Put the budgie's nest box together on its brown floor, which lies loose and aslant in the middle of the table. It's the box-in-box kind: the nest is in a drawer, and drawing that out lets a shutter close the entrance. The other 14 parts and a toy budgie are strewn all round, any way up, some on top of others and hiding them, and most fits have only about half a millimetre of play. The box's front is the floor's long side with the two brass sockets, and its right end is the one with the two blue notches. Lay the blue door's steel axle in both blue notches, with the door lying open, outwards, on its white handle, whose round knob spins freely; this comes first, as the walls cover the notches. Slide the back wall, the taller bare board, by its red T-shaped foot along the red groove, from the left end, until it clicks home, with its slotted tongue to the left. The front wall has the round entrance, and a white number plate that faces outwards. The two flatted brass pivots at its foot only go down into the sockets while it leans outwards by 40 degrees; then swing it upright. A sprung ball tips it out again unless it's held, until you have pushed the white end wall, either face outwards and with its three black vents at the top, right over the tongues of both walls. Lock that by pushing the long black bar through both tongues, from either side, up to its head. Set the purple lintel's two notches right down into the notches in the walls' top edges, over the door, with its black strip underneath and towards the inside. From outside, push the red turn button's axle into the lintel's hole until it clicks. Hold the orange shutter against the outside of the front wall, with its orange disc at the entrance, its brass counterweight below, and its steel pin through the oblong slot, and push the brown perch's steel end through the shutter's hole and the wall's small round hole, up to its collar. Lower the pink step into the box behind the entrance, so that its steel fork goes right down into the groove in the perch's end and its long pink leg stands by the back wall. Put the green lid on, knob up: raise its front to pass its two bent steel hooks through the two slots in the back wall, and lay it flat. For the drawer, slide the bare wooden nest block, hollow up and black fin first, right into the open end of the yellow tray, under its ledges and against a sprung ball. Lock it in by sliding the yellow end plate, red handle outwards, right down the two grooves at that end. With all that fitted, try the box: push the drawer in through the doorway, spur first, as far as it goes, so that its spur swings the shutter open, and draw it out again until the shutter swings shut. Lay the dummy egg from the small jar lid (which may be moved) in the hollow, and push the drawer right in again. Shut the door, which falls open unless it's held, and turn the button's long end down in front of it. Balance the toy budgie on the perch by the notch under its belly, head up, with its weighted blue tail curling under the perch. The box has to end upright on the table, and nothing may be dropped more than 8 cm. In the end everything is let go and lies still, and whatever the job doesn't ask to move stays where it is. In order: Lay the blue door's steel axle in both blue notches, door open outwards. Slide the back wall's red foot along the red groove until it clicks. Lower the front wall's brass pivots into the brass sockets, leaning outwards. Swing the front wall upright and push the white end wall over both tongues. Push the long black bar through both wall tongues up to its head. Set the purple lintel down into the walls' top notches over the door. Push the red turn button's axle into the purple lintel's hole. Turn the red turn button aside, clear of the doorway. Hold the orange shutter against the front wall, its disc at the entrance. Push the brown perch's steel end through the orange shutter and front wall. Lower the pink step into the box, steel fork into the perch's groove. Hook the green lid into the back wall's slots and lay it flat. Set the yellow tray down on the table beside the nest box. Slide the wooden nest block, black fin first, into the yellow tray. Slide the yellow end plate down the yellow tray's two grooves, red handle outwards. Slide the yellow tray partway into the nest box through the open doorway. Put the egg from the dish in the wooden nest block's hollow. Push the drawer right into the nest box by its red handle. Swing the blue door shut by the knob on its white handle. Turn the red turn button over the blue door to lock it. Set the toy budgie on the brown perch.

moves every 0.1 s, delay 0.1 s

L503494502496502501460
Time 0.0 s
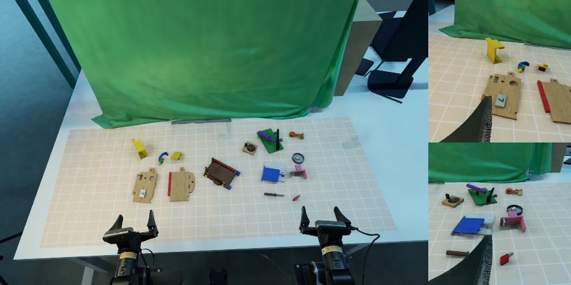C556 R587718328504523597600497496100 L433718322490521597598487513100

L506487505492504502460
L511478511488507502460
L514472516485510502467
L518472522484511503480
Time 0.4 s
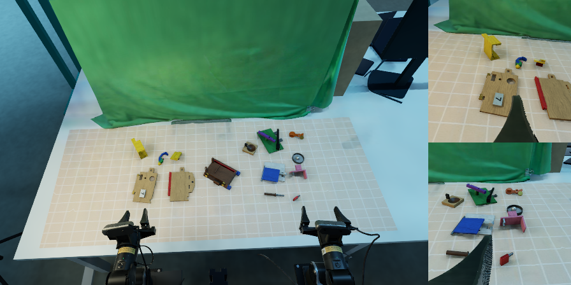C556 R587718328504523597600497496100 L434714324494530595599490509047

L519474526483511503493
L520479530483511504500
L522482532483511505500
L516489522488508504500
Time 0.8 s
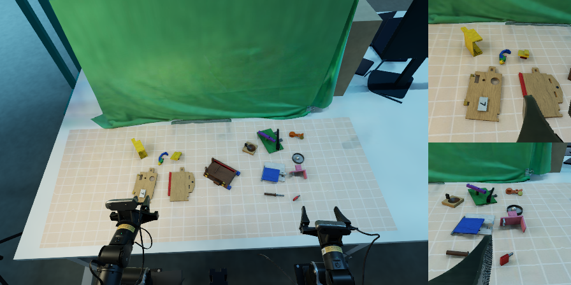C556 R587718328504523597600497496100 L440705333505548588600492499034

L516493523489508505500
L519495527487508505500
L516496523490507504500
L518498525490507504500
